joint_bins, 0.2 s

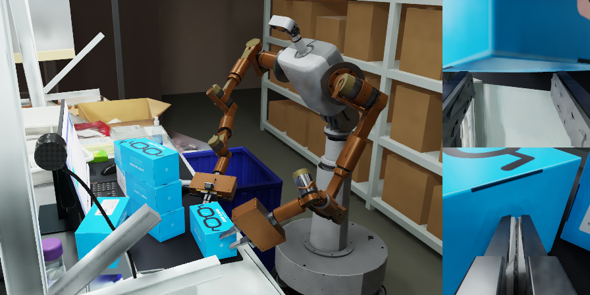R joints 7 114 26 -23 -9 10 58, 560 355 555, 56 76 -32, 81 -59 0, 0. L joints 27 79 -135 -98 -38 94 120, 558 579 556, 70 -44 -57, -61 4 -79, 40. Camera 979 1677 1279, -32 -88 -34, -94 34 0

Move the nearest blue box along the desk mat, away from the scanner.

125 118 120 107 136 140 127 1 128 124 126 132 125 128 130 122
